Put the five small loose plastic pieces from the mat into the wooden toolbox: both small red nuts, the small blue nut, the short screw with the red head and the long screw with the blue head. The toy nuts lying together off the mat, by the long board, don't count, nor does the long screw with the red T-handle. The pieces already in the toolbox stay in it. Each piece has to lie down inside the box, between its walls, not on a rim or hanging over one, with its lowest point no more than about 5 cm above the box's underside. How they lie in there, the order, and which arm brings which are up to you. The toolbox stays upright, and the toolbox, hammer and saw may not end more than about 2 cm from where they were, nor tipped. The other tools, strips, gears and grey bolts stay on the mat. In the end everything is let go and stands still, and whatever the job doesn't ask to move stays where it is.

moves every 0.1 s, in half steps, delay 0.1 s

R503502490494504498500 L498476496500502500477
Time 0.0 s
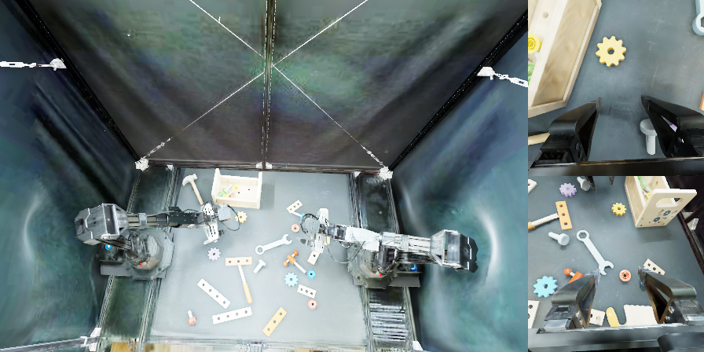C564 R539779326430567526523487596060 L461805339544588518530504405060

R506506480486508495500 L499452490500504502477
R508506471483510491500 L493442467504512504487
R509502467481514490500 L494440445505522506500
R504494474484512495500 L499452444506522504500
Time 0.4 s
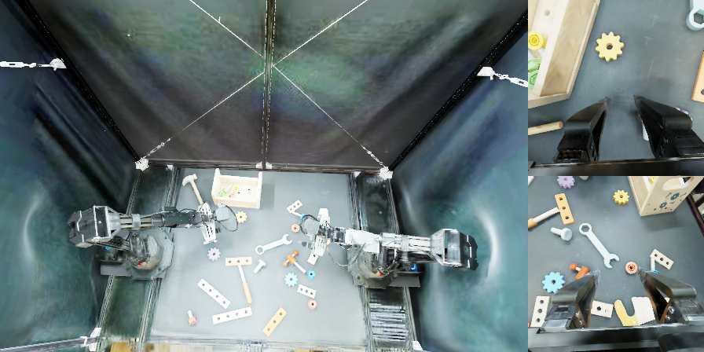C564 R541782322436573523529495596060 L457801336540590517527506404038

R500492474484512495500 L497464440505524506500
R502494470483514493500 L492474431505528508500
R501492468483514493500 L492476429505530508500
R503494466483514493500 L488480425505530508500
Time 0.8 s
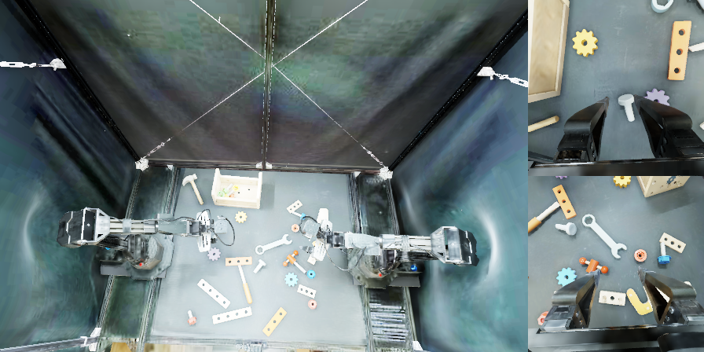C564 R544783317443579520538503593060 L455797325536592513511509401038

R503496466481516490500 L486482423505530508500
R503496468483516491500 L486484425505530508500
R503498468483518491500 L484484424503530508500
R503498466483518491500 L482482420501530508500
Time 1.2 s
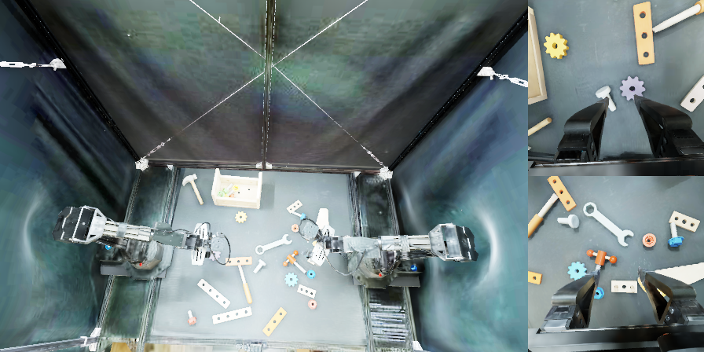C564 R546784311451586516548511587060 L451796312531595509493512401038

R501496466483516491500 L486480423502530506500
R503498468485516491500 L486480421502530506500
R503498466483518489500 L486480419500532506500
R503498466485518491500 L488480421500530506500
